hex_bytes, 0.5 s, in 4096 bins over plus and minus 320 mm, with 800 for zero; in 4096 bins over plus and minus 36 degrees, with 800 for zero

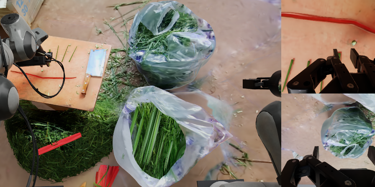R 374 669 326, -4 88 47, -100 -1 -6, 88. L -496 1026 603, -1 100 0, -100 -1 -9, 27. Camera 1460, 0 92 39, 100 1 0

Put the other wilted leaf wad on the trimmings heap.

8008008008008008000006C37EA82B8138097D2AE1
